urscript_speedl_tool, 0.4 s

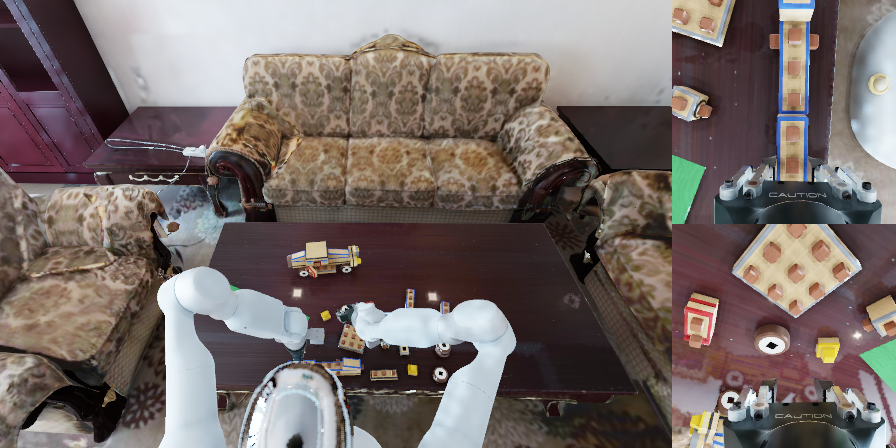R -3 1165 696, -32 72 62, -89 0 -45, 43. L -153 1212 495, 0 100 0, 1 0 -100, 31. Camera 1262, -2 71 70, 100 3 0

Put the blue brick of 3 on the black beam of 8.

speedl(in_tool([0.000, 0.000, 0.000, 0.00, 0.00, 0.00]), a=5) # right
rq_move(145) # right
speedl(in_tool([0.002, 0.006, 0.007, -0.01, 0.01, -0.01]), a=5) # left
rq_move(255) # left
